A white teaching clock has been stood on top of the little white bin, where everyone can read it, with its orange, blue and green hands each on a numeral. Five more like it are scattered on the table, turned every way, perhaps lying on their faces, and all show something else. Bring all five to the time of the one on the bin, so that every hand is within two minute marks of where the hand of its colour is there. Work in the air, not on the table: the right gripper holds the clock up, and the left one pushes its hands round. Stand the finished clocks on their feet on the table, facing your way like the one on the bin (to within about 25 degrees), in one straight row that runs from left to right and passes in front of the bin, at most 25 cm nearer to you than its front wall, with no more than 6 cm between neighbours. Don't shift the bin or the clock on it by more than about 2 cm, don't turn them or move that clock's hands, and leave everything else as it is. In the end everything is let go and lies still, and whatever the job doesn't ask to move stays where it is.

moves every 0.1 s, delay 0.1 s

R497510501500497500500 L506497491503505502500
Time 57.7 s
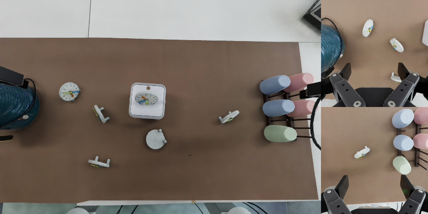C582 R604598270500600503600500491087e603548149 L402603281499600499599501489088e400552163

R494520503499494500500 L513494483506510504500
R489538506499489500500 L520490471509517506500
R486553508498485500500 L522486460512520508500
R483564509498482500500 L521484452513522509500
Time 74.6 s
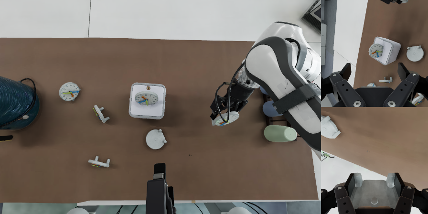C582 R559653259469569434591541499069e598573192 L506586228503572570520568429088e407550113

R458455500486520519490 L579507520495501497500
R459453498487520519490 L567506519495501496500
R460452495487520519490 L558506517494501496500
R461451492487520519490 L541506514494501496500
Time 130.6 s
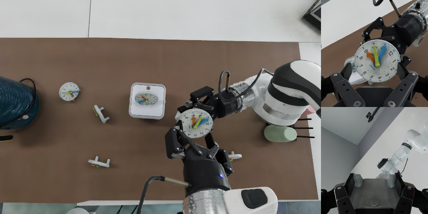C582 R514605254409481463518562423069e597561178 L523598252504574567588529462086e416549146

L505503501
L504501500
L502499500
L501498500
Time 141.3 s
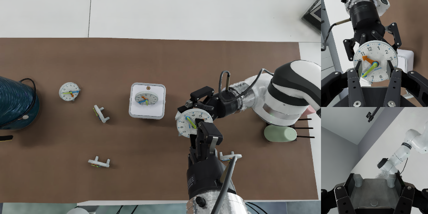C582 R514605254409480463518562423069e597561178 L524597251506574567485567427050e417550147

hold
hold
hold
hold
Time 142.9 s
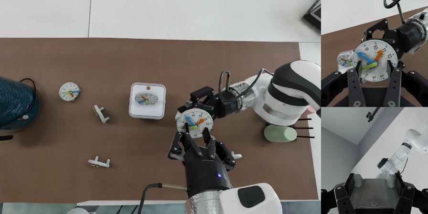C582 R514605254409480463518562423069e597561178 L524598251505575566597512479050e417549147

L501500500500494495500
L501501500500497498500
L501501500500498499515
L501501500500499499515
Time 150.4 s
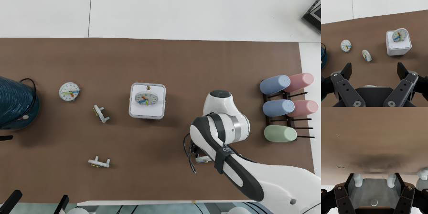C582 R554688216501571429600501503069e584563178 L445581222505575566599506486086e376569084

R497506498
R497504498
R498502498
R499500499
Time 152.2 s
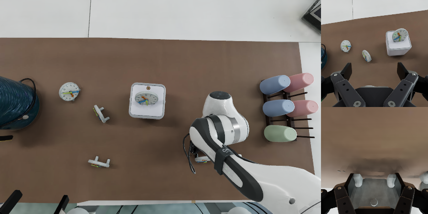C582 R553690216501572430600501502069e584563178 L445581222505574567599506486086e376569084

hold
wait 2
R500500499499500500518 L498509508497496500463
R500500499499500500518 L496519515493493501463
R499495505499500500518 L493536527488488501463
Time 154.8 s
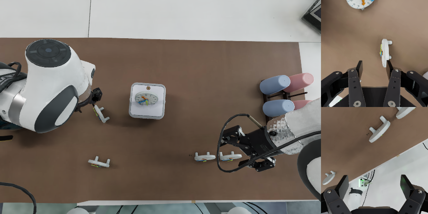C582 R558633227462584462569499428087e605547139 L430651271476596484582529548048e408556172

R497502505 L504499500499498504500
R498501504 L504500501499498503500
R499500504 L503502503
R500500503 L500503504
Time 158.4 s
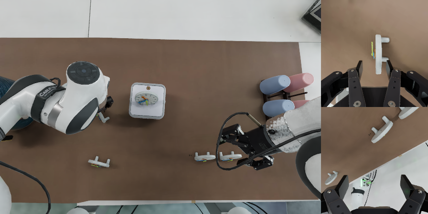C582 R557634228460584462568499427087e604547139 L434670267473595482581533549048e410559177

L502509508
L502509508
L502509507
L502507506
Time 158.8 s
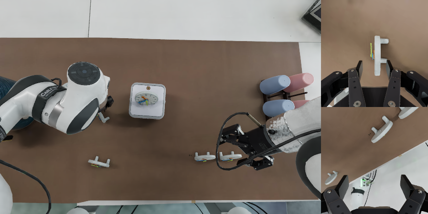C582 R557633228460584462568499427087e604547139 L434671268473595483581532550048e410559177

L502504504
L501500504
L501497503
L501496503
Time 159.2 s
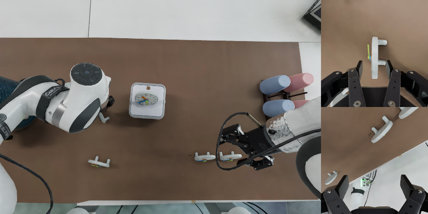C582 R557633228460584462568499427087e604547139 L434673269473595483580532550048e411560179

L501497502
hold
hold
L500500498
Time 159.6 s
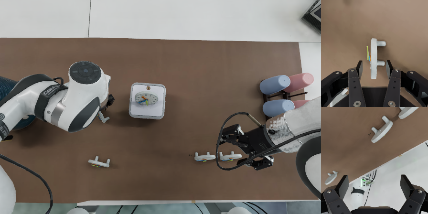C582 R557633228460584462568499427087e604547139 L434672270473595484580531551048e411560179

L500501498
hold
hold
L500500500500500500460
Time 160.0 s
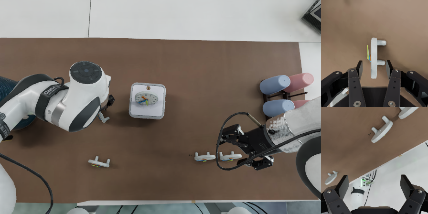C582 R557633228460584462568499427087e604547139 L434672269473595483580532550048e411560179

L500499500500500500460
L500499500500500500460
L499499500500500500467
L500500500500500500482
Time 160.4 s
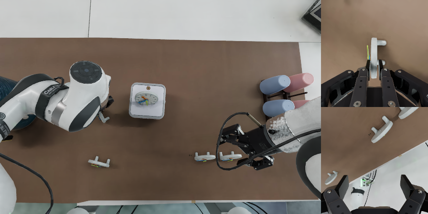C582 R557633228460584462568499427087e604547139 L434672269473595483580532550015e411560179

L500500500500501500490
L500500500500501500490
L500500500500501500490
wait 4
L500488499
L501476499
L517471485
L532468470
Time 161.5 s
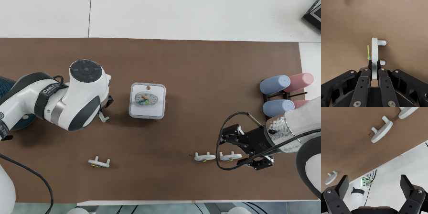C582 R557633228460584462568499427087e604547139 L435670270473595483580532550011e411560178

L547474455500502500490
L555480444
L558488437501500499490
L556494435
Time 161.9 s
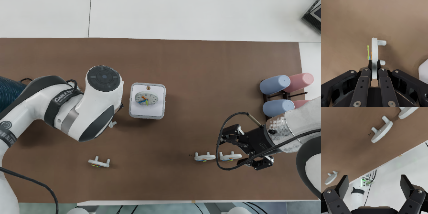C582 R557633228460584462568499427087e604547139 L448664262471594484582533546011e413558174

L553497434500499498490
L551498436
L550499438500499498490
L549500439
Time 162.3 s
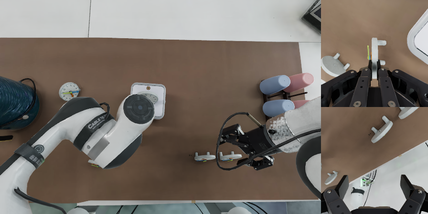C582 R557633228460584462568499427087e604547139 L467664245470594484583534544011e417556169

L543502444500499498490
L537504450
L525508461500497498490
L516513471500497498490
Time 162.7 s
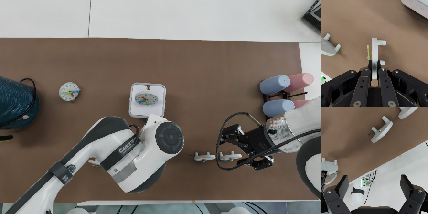C582 R557633228460584462568499427087e604547139 L480665233470594485584534542011e420556166

L507516481500496498490
L503518487500496497490
L501517490500496497490
L502515491500496498490
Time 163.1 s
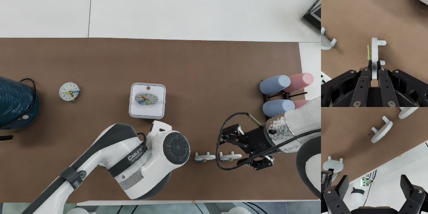C582 R557633228460584462568499427087e604547139 L484669227470594486584534542011e421556165

L501511492500496498490
L501508493500496498490
L501506493500497498490
L501505494500497498490
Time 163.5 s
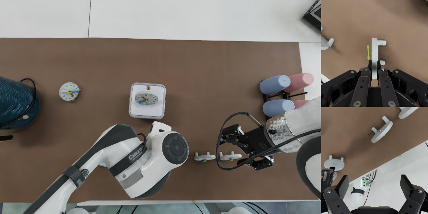C582 R557633228460584462568499427087e604547139 L484671227470594486584533542011e421556166

L501505494500497498490
L501504494499497498490
L500502494
L500499496
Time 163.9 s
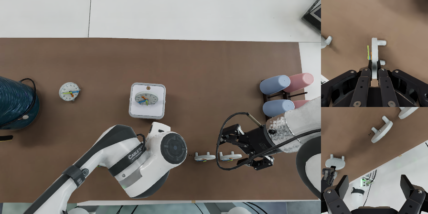C582 R557633228460584462568499427087e604547139 L484672226471595485584532544011e421556166

L500498497
L500498497
L499498497
L499498498501500500538
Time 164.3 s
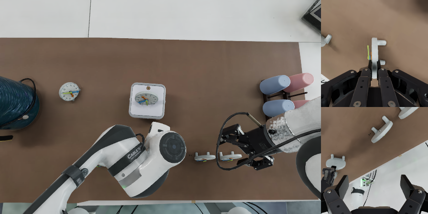C582 R557633228460584462568499427087e604547139 L484672226472595484584532544011e421556166

L498498499501500500538
L498498499501500501538
L498498500501500501528
L499498501500500500516
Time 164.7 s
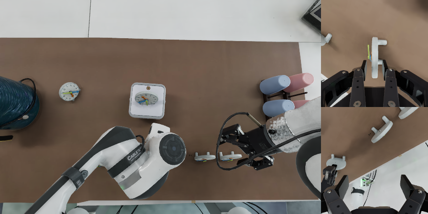C582 R557633228460584462568499427087e604547139 L484672225472595484584532545039e421556165

L499498502
L499499502
hold
hold
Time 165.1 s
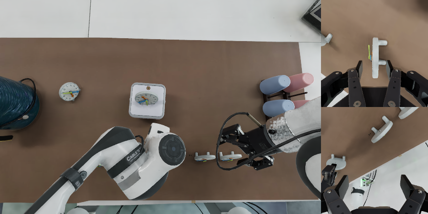C582 R557633228460584462568499427087e604547139 L484672225472595485584532545049e421555165

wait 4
R491508500500501500500 L502491502
R481516501500502500500 L505483503
R462529501500505500500 L504464504502503500539
R446540502500507501500 L503447505505505500539
R434548500499509501500 L493432502510511499539
R431551499499511501500 L483424499515515498527
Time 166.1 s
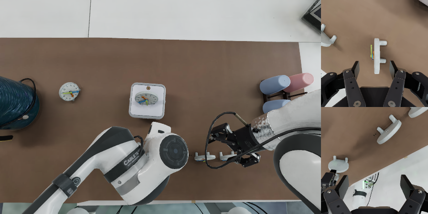C582 R548641229460584463568500426087e602547143 L485663227472595488585530544067e419554160

R431550499499512500500 L472422495518518498515
R432549500499512500500 L461425492521519499500
R433547500499512501500 L454429491522519499500
R434546501499512501500 L451432494523519499500
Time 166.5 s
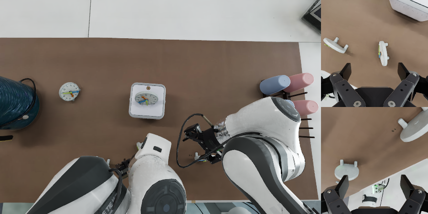C582 R531654230458584465563499422087e597549149 L481643227476597503591522535087e412548145

R435547501499512501500 L450434495523520499500
R434547502499512500500 L451434496523520499500
R437543503500512500500 L454434495523520499500
R439539504499511500500 L455434494523519499500
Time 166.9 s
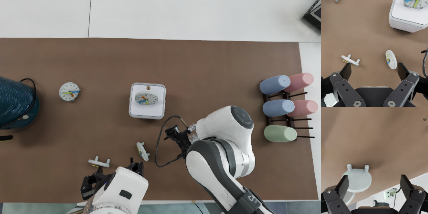C582 R511671230455584469556500417087e588553159 L467619225484594529598511519087e397549117

R448531505499510501500 L457433494523519499500
R456524506499509501500 L457433494523519499500
R470513506499508501500 L460437494522518500500
R480505506500507501500 L463442494521517500500
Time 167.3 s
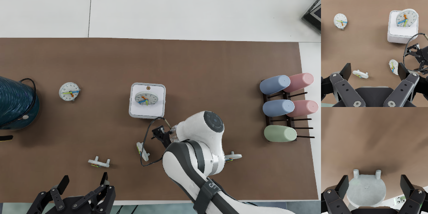C582 R498681230454584471552499415087e581557166 L455598224495586550600505502087e384557098

R487498504500506501500 L470453495518514500500
R490495503500506501500 L476462497515512501500
R490495502500506501500 L485477499510508502500
R491496501500506501500 L493488501507505502500
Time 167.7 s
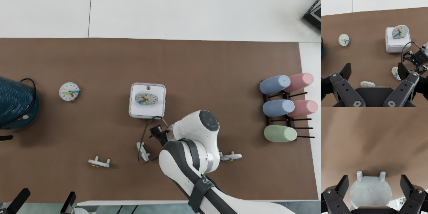C582 R496683231454584472551499414087e580558168 L446583221505578563599503489087e374566088

R492497500500504501500 L498495503505502503500
R495498499 L499498505504501503500
R498499499 L499498505504501503500
R500499499 L499497504504501503500
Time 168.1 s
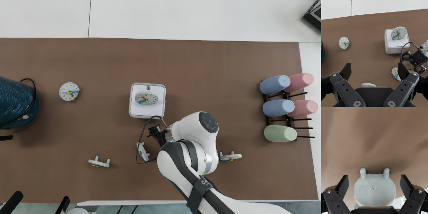C582 R494682231452584473548499412087e579558168 L445582221506576565599503487087e372568087

L500497503503501502500
R502499499 L500498501
R502499499
R502499499
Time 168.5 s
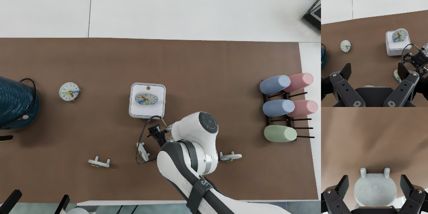C582 R493682231452583474547499412087e579558168 L446581222505574567599506486087e372568087

R502499499
R502499499
R502499499
R502499499
R502499499
R502499499
R502499499
R502499499
R502499499
R502500499
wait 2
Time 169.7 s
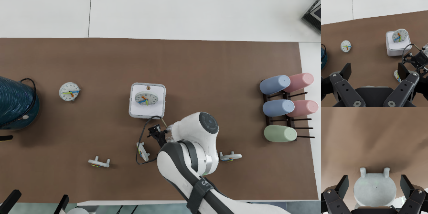C582 R493682231452583474547500412087e580558167 L445581222505574567599506486087e372568087

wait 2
R495506497
R489512493
R482518490
R475524487500501500500
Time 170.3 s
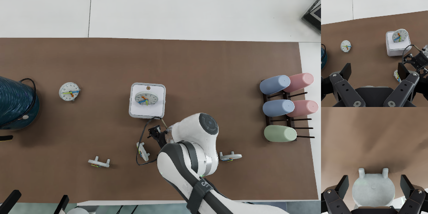C582 R493682230452583474547499412087e579558167 L445581222505574567599506486087e371568087

R473526488
R474527491
R477524494
R480521497
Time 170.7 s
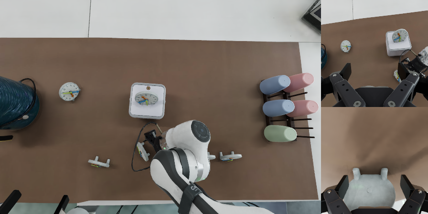C582 R489686226452584474547500412087e577559168 L445581222505574567599506486087e371568087

R483516501
R486511503
R487509505
R487508505
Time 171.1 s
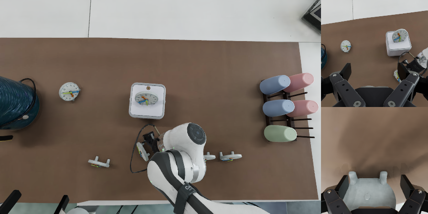C582 R487690224452584474547499412087e575561169 L445581222505574567599506486087e371568087

R487508505
R487508505
R488507505
R491506504
R494504503
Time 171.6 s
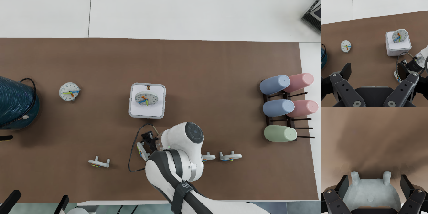C582 R485691225452584474547499412087e574562170 L445581222505574567599506486087e371568087

R498501501
hold
R501497499
R502497499
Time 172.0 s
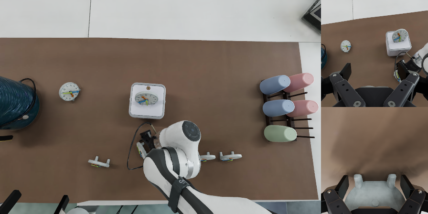C582 R483692226451583474546499411087e573563171 L445581222505574567599506486087e371568087

R502497498
R502497498
R502497498
R502497498
R502497498
R502497498
R502498498
R502498498
R502499498
R503500497
R503501497
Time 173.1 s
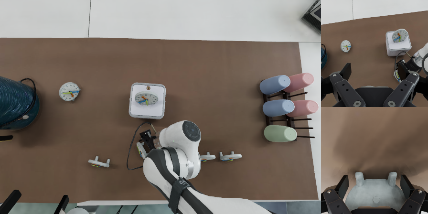C582 R483691226451583474546500411087e573563171 L445581222505574567599506486087e371568087

R503501498
R502500499
hold
hold
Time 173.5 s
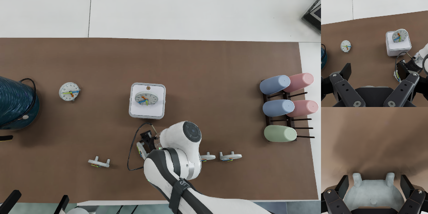C582 R484692225452584474546499411087e573563171 L445581222505574567599506486087e371568087

R500500500500499500461
R500500500500499500461
R500500500500499500461
R500501500500499500476
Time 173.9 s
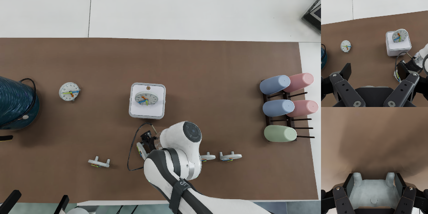C582 R484691225452584474546499411072e573562171 L445581222505574567599506486087e371568087

R500501500500499500479
R500501500500499500479
R500501500500499500479
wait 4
R500493501
R500485501
R502469504501499503490 L512501502
R505454507502499505490 L524502504
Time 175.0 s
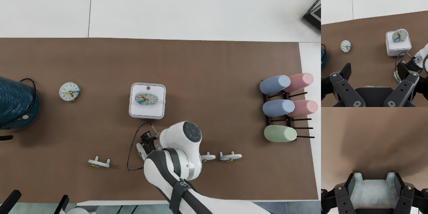C582 R483691225451583473547499412069e574562171 L445581222505574567599506486087e371568087

R512442513503499512490 L545504507
R519436517504498518490 L563507512
R525435519504498523490 L576508516
R529437520504497525490 L582507521497499501500
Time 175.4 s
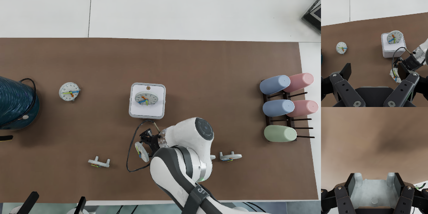C582 R484674229442578474549508413069e580557165 L456582221506572569599505486087e375565089

R529439521505497525490 L584505524496499501500
R527440521505498525490 L583504527496499501500
R526441522505498526490 L583503528496499500500
R525441522505498526490 L582503528497499500500
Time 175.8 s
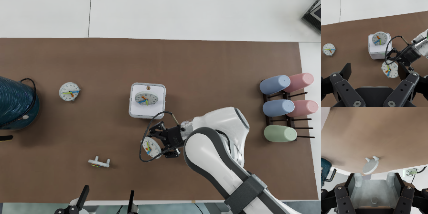C582 R493656235426562475548524416069e588553161 L479585223506573568599506485087e386557099

R525441523505498526490 L582503527
R524440525505498526490 L583503527
R523439527505499526490 L583504526
R522438529505499527490 L582504526497499500500
